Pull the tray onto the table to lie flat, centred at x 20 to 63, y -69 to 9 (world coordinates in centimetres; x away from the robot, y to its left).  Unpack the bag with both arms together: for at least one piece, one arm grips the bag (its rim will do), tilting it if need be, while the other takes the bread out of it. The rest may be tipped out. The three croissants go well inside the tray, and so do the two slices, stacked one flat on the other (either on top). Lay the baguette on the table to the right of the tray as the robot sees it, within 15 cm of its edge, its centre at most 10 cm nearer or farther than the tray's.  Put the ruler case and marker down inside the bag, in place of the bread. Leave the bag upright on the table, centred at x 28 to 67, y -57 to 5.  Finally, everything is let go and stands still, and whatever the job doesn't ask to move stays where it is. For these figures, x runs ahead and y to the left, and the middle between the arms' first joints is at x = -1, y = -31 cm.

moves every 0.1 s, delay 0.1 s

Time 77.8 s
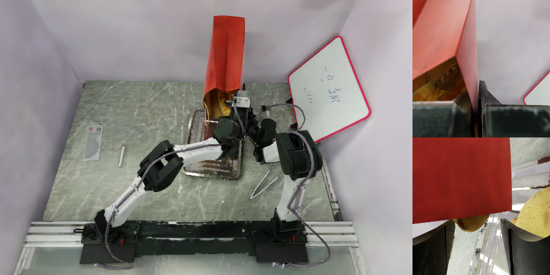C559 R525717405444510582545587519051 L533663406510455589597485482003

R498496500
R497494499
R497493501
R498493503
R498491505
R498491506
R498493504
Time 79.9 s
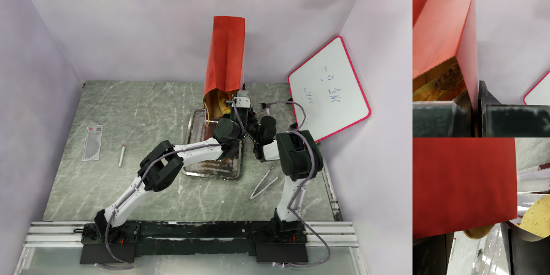C559 R525715406444510582545587520051 L533663406510455589597485482003

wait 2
R501500500500501500495
R501500500500501500495
R500500500500501500495
R500500500500500500495
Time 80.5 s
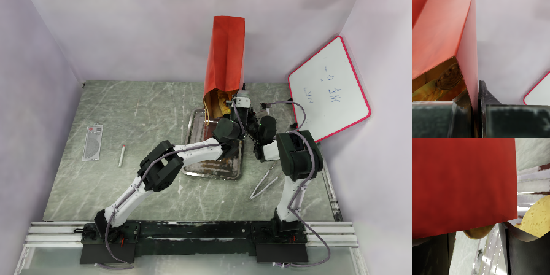C559 R525715406444510582545587519045 L533663406510455589597485482003

R500500500500500500495
R500500500500500500495
R500500500500500500495
R500500500500500500495
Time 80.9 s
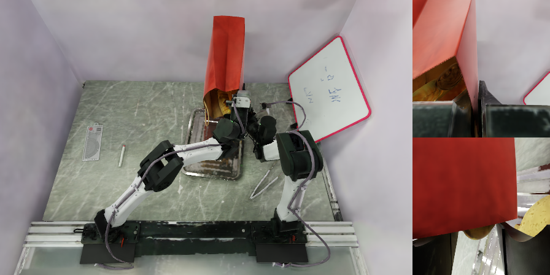C559 R525715406444510582545587519040 L533663406510455589597485482003

R500500500500500500495
R500500500500500500495
R500500500500500500495
R500500500500500500495
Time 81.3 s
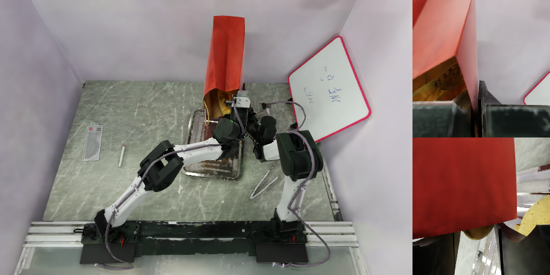C559 R525715407444510582545587519035 L533663406510455589597485482003

R500500500500500500495
R500500500500500500495
R500500500500500500508
hold
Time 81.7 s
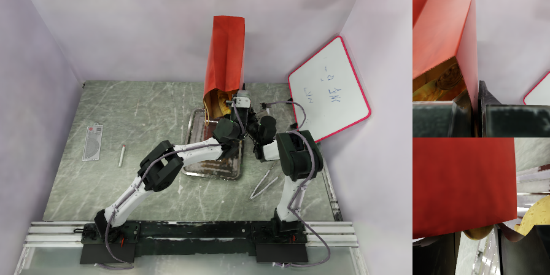C559 R525715407444510582545587519034 L533663406510455589597485482003

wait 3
R500500494
R500501488
R500502483
R500503478
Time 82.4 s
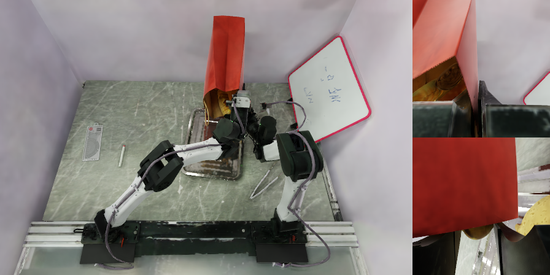C559 R525714404445510583545587520033 L533664406510456589597485482003

R500505482499499500507
R500506483
R500505485500500500507
R500506484
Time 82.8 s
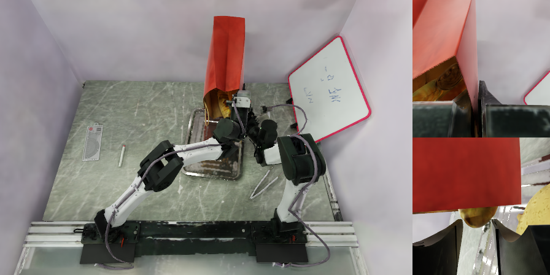C559 R526714401445510583545587519030 L533664406510456589597485482003

R499505487500500500507
R500500500
R500500500500500500507
hold
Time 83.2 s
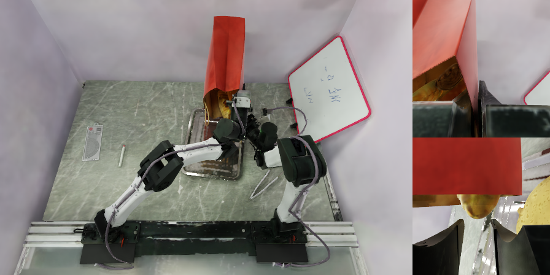C559 R525714399445510583545587519028 L533664406510456589597485482003

R500501500500500500507
hold
R500501500500500500507
hold
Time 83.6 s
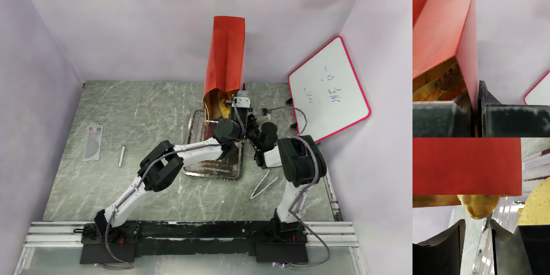C559 R525714399445510583545587519024 L533664406510456589597485482003

R500501500500500500507
hold
R500501500500500500507
hold
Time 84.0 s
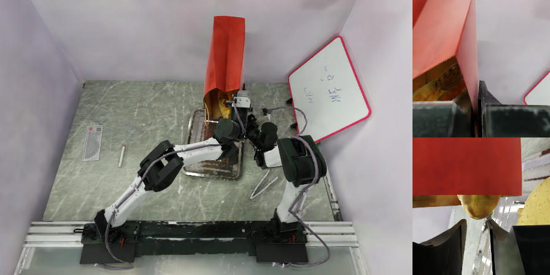C559 R525714399445510583545587519021 L533664406510456589597485482003

R500501500500500500507
hold
R500501500500500500507
hold
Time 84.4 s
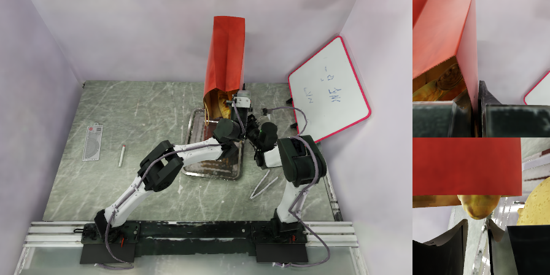C559 R525714399445510583545587519018 L533664406510456589597485482003

R500501500500500500507
hold
R500501500500500500507
hold
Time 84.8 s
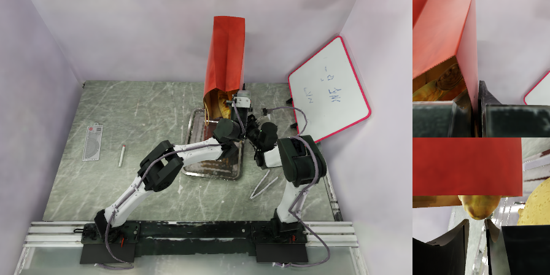C559 R525714399445510583545587520016 L533664406510456589597485482003

R500502500499500500507
hold
R500502500499500500507
hold
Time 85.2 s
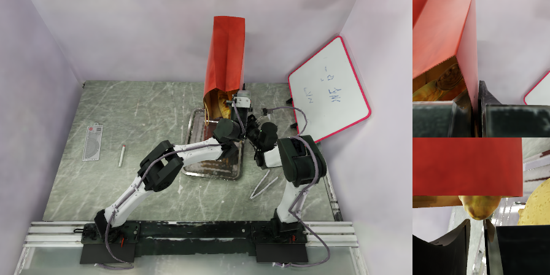C559 R525714399445509583545587520013 L533664406510456589597485482003

R500502500499500500507
hold
R500502499499500500507
hold
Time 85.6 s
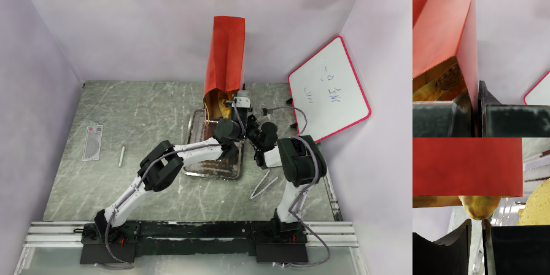C559 R525714399445509583545587520009 L533664406510456589597485482003

R500502499499500500507
hold
R500501500499500500507
hold
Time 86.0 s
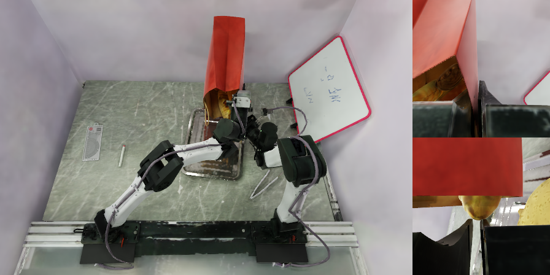C559 R525714399445509583545587520007 L533664406510456589597485482003

R500501500499500500507
hold
R500501500499500500507
hold
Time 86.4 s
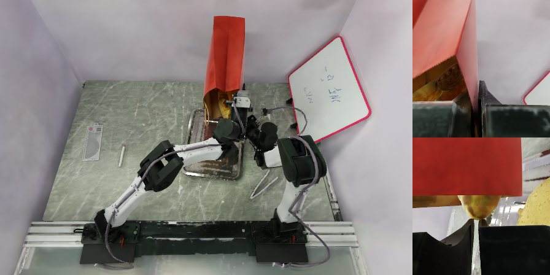C559 R525714399445510583545587519003 L533664406510456589597485482003

R500500500500500500507
hold
R500499500501500500507
hold
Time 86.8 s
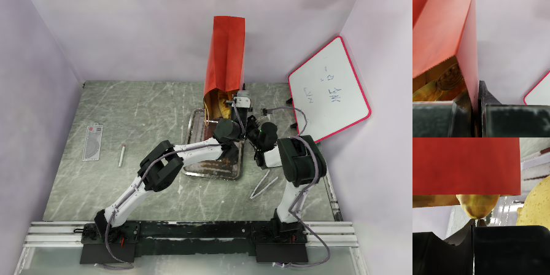C559 R525714399445511583545587519000 L533664406510456589597485482003

R500499500501500500507
R500499501500499502519
R501500501500499503519
R501500502499499505535
R500500502499498506521
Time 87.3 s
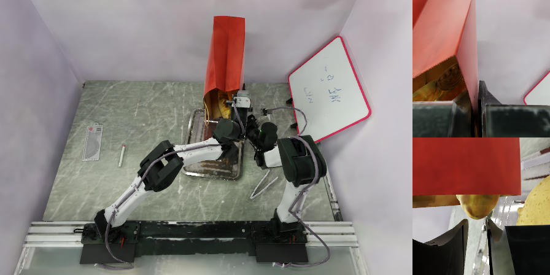C559 R525715399445510583544588518031 L533664406510456589597485482003

R500500502499498506535
R500499503499497507521
R501496506500498505515
R501494510501498504500
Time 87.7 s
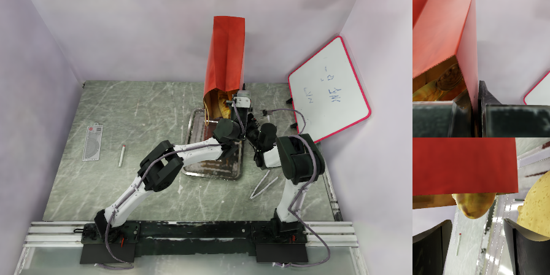C559 R525716400444510582540590516059 L533664406510456589597485482003

R501493508502498503500
R500495509501498502500
R501498508
R501498508
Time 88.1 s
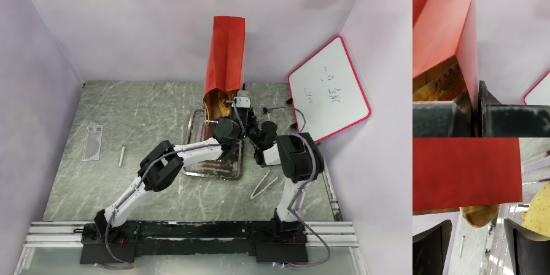C559 R525713403444507583538591518059 L533664406510456589597485482003

R501500509
R501503509
R501505508497498501500
R502504505
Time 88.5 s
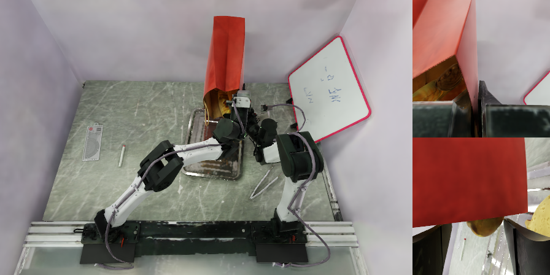C559 R525712405444506582538590519059 L533663406510455589597485482003

R502504503
R502504501
R501504501
R501504501
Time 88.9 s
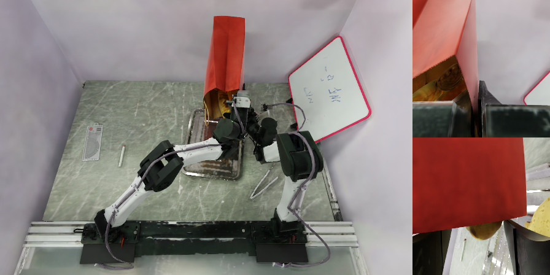C559 R525712405443506582538591519059 L533663406510455589597485482003

R501504501
R501503501
R500502500
hold
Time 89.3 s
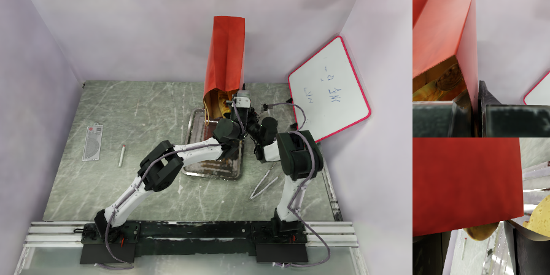C559 R525713405443507582537591518059 L533663406510455589597485482003

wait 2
R501499503
R502498505
R502498505
R502499503
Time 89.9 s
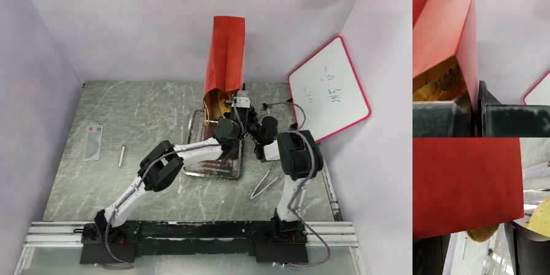C559 R525713406441508581536591518059 L533663406510455589597485482003

R503499503
R503499503501502499495
R503499503501502499495
R502499502501502499490
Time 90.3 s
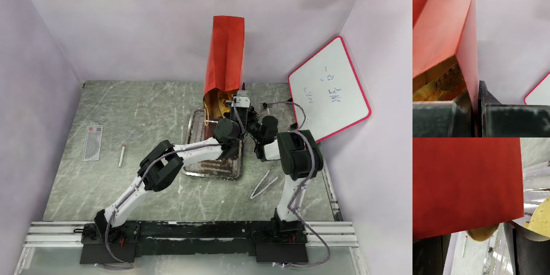C559 R525713406441508580536591518054 L533663406510455589597485482003

R502499502501502499490
R502499502501501499490
R502499502501501499490
R502499501501501500490
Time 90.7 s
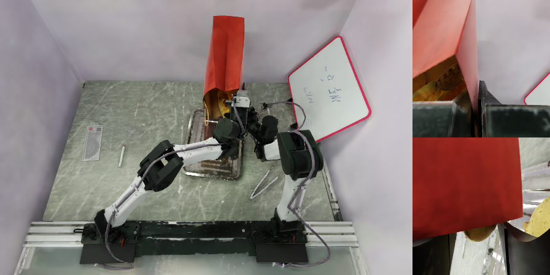C559 R525713406441508581537591518040 L533663406510455589597485482003

R501499501501501500490
R501499501501501500490
R501499501501501500490
R501499501501501500495
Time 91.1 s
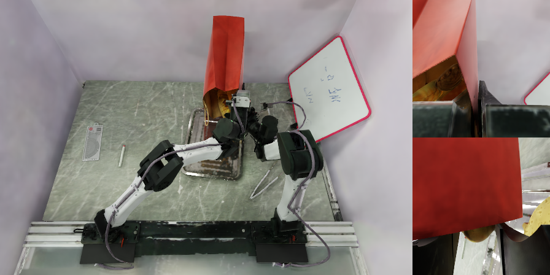C559 R525713406442508581537591518038 L533663406510455589597485482003

R501499501501501500495
R501499501501501500495
R501499501501501500505
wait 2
R500500497500500500490
R499500493
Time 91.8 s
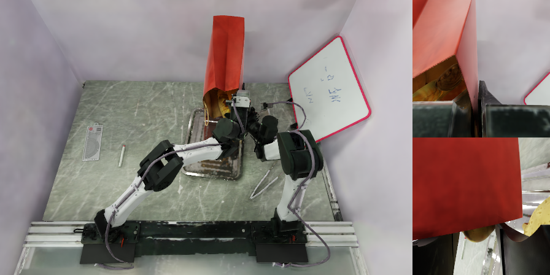C559 R525713406442508581537591518038 L533663406510455589597485482003

R499501489
R498501485
R498501485
R496501483
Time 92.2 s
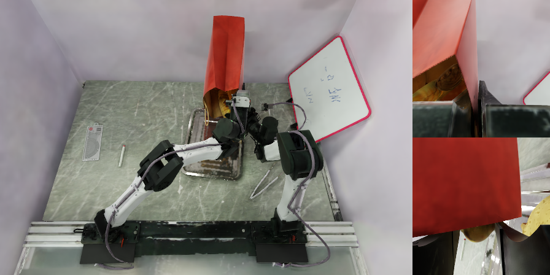C559 R526713406444507582538591518038 L533663406510455589597484481003

R494500482
R493500481
R493500480499497500490
R493500479499497500490 L498500501
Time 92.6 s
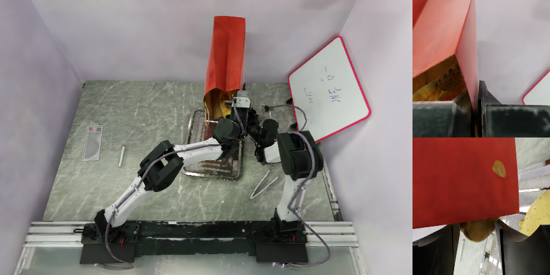C559 R527714404445507583538591518038 L534663406510455589597485481003

R493500479499497500490 L498500501
R493499482499497500490
R492499485498496500490
R493499486498496500490
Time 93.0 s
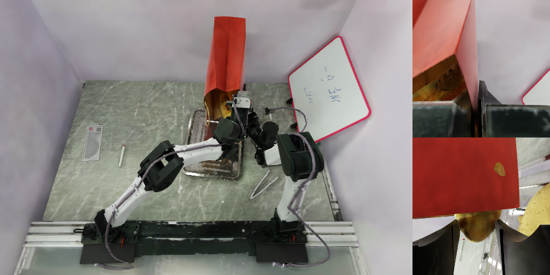C559 R527714402446507584538591518037 L534663406511455589597485481003

R493498487498496500490
R493498487498496500490
R493499488498496500490
R495500492499497500490
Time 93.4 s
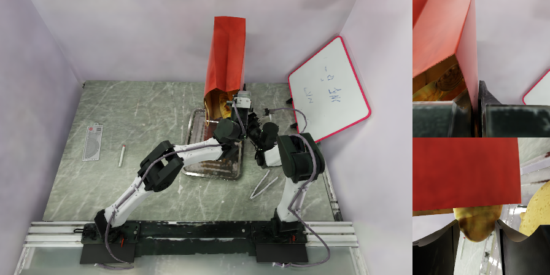C559 R526713400445507583538591518037 L534663406511455589597486481003

R496501495
R497501497
R498501498
R498500498
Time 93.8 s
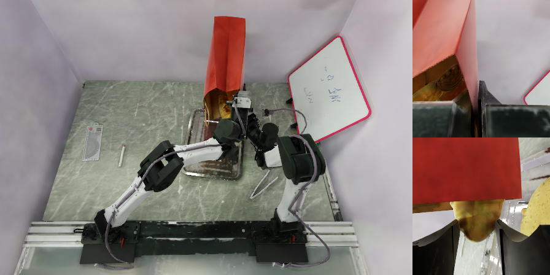C559 R526714400444508583538591517037 L534664406510456589597486482003

R498500498
hold
hold
hold
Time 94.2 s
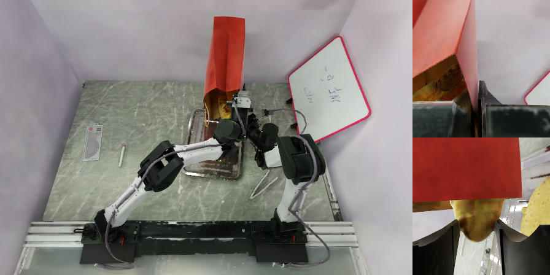C559 R526714399444508582538591517037 L534664406510456589597486482003

hold
R499500500500499500535
R499500500500499500535
R500500500500500500529
R500500501
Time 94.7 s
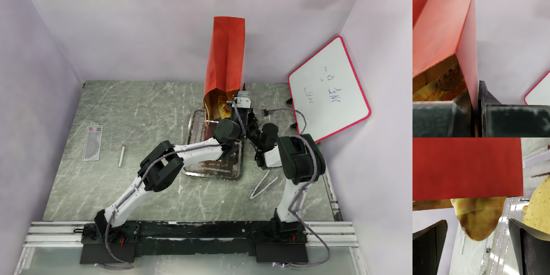C559 R525714399443508582538591518071 L534664406510456589597486482003

hold
R501499502
R502500502
R502500502
R502500502
R500499506501503501500
R499498509501504501500
R498497512501505502500
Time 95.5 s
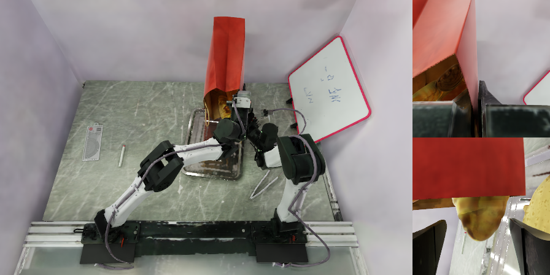C559 R525714399443508582538591518071 L534664406510456589597485482003

R498497511501505502500
R499496514502505502500
R500496516502506503500
R499495518502507503500
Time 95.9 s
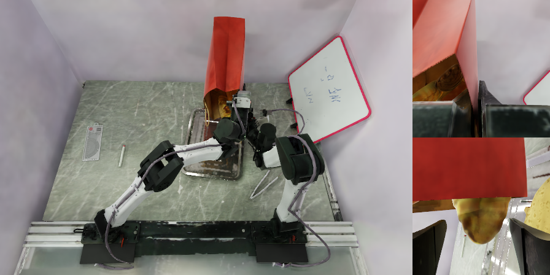C559 R524713400445507583538591517071 L534664406510456589597485482003

R499497518502507503500
R499500515501505502500
R500500512501504502500
R501499510501503502494
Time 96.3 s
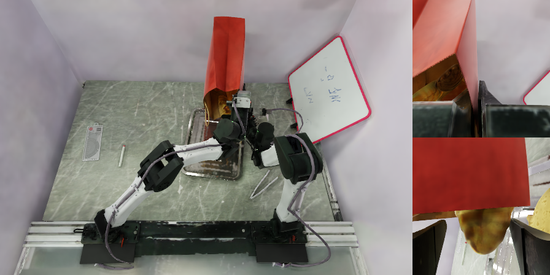C559 R524713402448506585538591516071 L534664406510456589597485482003

R500499509501502502494
R500499509501502502489
R500499508501502502489
R500499507501502502489
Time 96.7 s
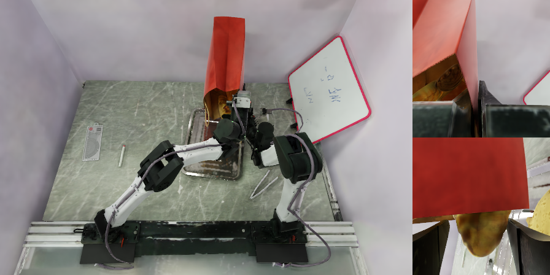C559 R524713403449506586538591516059 L534664406510456589597485482003

R500498505502501501489
R500497503502501501489
R500498502501500500489
R501499500500500500489
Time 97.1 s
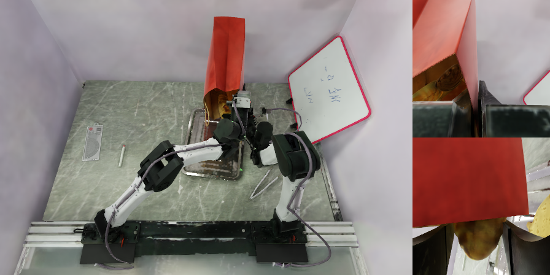C559 R524713405450505587537592516050 L534664406510456589597485482003

R501499500500500500494
R501499500500500500494
R501499500500500500494
R500499500500500500504
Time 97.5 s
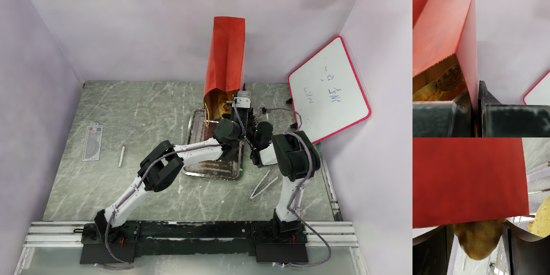C559 R524713405450504587537592516050 L534664406510456589597485482003

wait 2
R501501492499500500490
R501502484
R501503476
R501504468497500500490
R500504464496500500490
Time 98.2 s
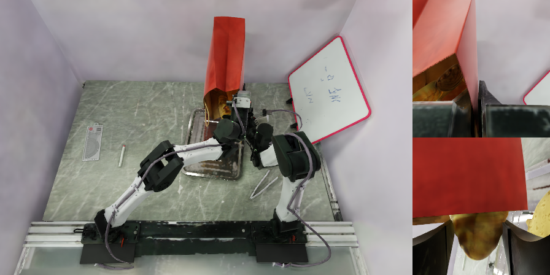C559 R524713400451505587537592516050 L534664406510456589597485482003

R499505463496500500490
R500506462495500500490
R501506461495500500490
R501506459494499500490
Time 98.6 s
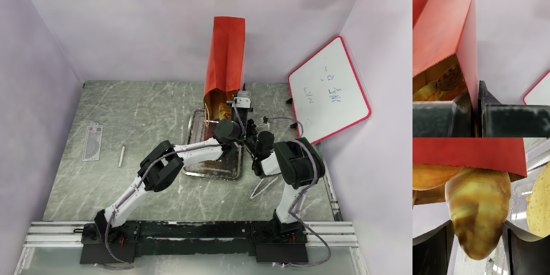C559 R524714390451508587537592512050 L534664406510456589597485482003

R500506458494499500490
R501507459493500500490
R502510459492501499490
R502513461491501499490
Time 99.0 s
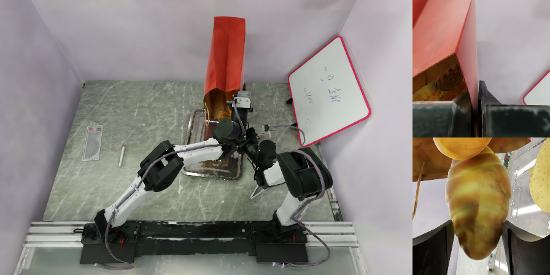C559 R523713381450509586536593511050 L534664406510456589597485481003

R503515465491501499490
R504516470491501498490
R504518478491501498490
R504518480491501498490
